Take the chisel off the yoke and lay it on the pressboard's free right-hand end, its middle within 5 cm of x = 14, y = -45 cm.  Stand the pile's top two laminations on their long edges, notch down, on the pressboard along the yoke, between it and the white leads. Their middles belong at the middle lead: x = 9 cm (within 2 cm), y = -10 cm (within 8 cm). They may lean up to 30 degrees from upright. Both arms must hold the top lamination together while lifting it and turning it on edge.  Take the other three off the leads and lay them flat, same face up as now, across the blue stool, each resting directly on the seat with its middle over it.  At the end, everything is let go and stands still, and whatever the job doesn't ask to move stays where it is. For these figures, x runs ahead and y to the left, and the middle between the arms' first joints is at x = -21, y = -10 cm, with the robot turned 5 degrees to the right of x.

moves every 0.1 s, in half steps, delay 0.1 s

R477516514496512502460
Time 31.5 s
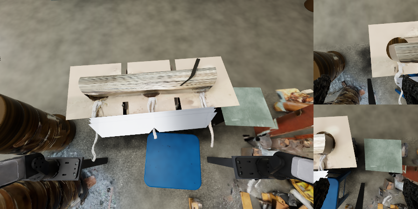C570 R608564304497589546600502503094 L388564304500589545600501499094

R450532528493526505460
R406560544486532509474
R382582558479540511495
R371592564476542511500
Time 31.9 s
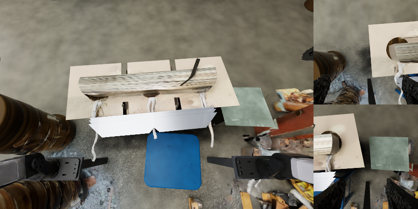C570 R593571308496592539600505499051 L388564304500589545600501499094

R367594565478544509500
R368592561476546508500
R368588558478544507500
R365580561479542508500
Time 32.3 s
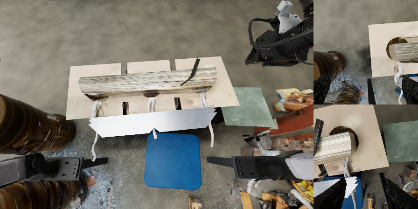C570 R569589317498598521599506485051 L388564304500589545600501499094

R364574563482540508500
R374566555482536508500
R383562545480532507500
R411550530483524506500
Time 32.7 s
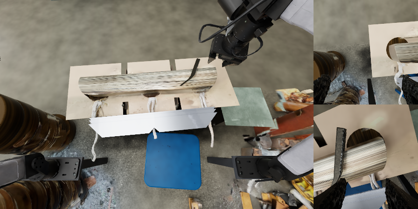C570 R547601328497599514596507472051 L388564304500589545600501499094

R433536517486518503500
R467520497486512501500
R488508489487508499500
R502506480489506498500
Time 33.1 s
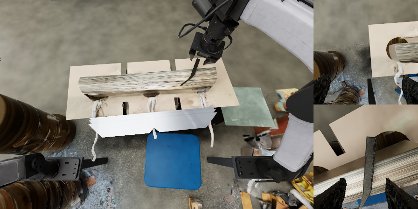C570 R538605333495599513594509466051 L388564304500589545600501499094

R505506480489506498500
R503506481489504498500
R505506483489504498500
R502506486491502498500
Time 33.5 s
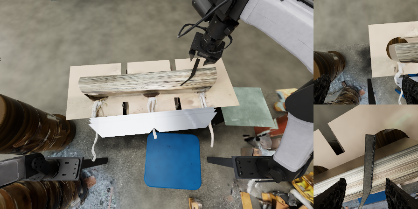C570 R538605332495599511593508465051 L388564304500589545600501499094

R502506491494502497500
R501506496
R500502497
hold
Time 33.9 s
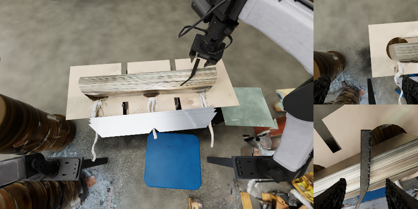C570 R539606331497600508593506463051 L388564304500589545600501499094

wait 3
R494514503503498503500
R492528506
R492538509504500504500
R492528509507500504500
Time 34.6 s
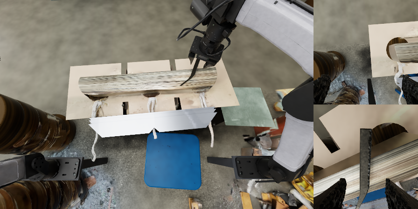C570 R538609330497600507593505463051 L388564304500589545600501499094

R492520509507500504500
R493512510507500504500
R495510509507500504500
R497510506506500503500
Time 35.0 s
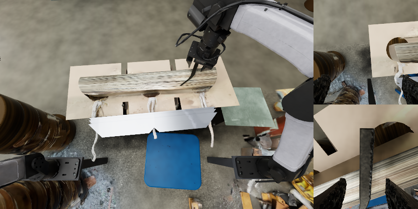C570 R538613331497600507593505464051 L388564304500589545600501499094

R499510504
R499510504
R500508503
R500504503503500503500
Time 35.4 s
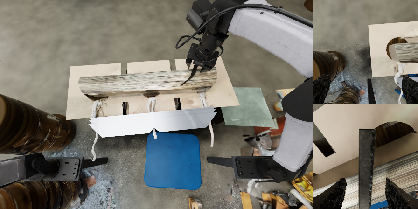C570 R538616330498600506593504464051 L388564304500589545600501499094

R499500504
R499496504504500504500
R500496506506500503500
R500496506
R500496506
R500496503
R500496503
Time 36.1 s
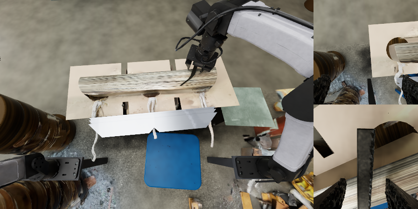C570 R538617330498600506593505464051 L388564304500589545600501499094

R500496503
R501496501
R501496501
R501496501
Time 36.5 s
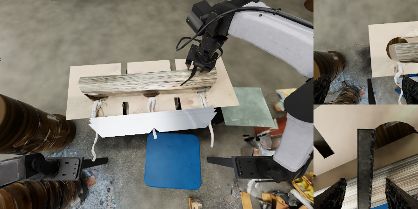C570 R538617330497600507593506464051 L388564304500589545600501499094

R501496501
hold
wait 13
R500498500500500500460
R500498500500500500460
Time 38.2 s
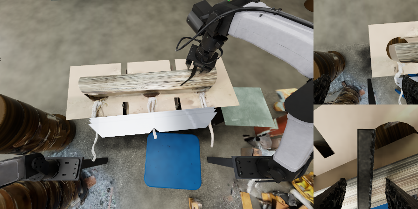C570 R538617330497600508593506464033 L388564304500589545600501499094

R499498501500500500468
R500498500500500500484
R500498500500500500485
R500498500500500500485
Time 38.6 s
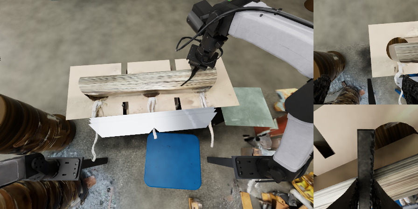C570 R538617331497600508593506464017 L388564304500589545600501499094

R510462498500494500490
R520428496499488499490
R567416513510458495490
R615422529518430492490
R668462532522414485490
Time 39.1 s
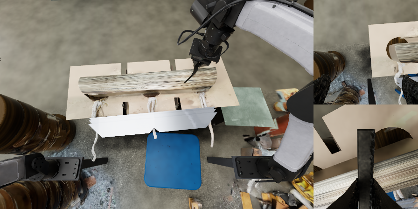C570 R543607332495599511597507477017 L388564304500589545600501499094

R689488540527406482490
R659544542528416485490
R622586547528426487490
R561622540522450493490
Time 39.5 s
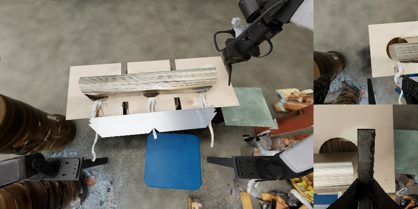C570 R574612333498599515599500510017 L388564304500589545600501499094

R517634535515470498490
R490604534514482502490
R486588533511490502490
R487572523506492503490
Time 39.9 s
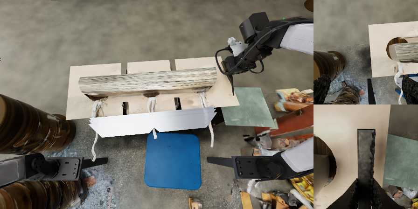C570 R578627334498598519598498521017 L388564304500589545600501499094

R490562508499494501490
R490546505499494501490
R490536505499494501490
R490534502497494500490
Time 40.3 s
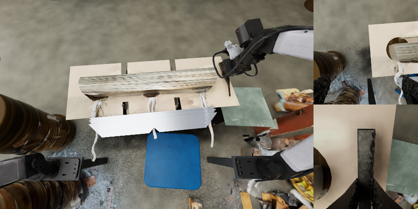C570 R578631335498598520598498521017 L388564304500589545600501499094

R492532500496494502490
R491534498496496502490
R493534499494496500490
R494530497494496500490
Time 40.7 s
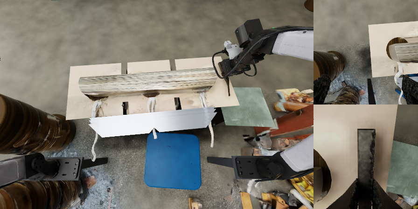C570 R578633336498598520598497522017 L388564304500589545600501499094

R494518497
R497504500
hold
hold
